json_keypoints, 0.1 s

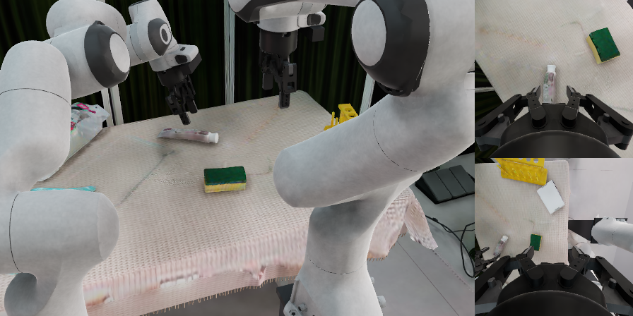R 323 -252 304, -2 0 -100, -100 -1 2, 85. L 660 -137 90, -19 -29 -94, -85 53 1, 58. Camera -592 142 836, 78 -26 -57, -32 -95 1
{"right": {"points": [325.5, -252.5, 423.9, 375.4, -251.6, 302.9, 270.6, -252.7, 305.1]}, "left": {"points": [682.7, -102.6, 203.3, 627.3, -116.1, 90.7, 693.4, -157.7, 90.2]}}

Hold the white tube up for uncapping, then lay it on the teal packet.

{"left": {"points": [686.7, -108.2, 199.4, 631.6, -121.0, 86.7, 697.1, -162.9, 86.2]}}
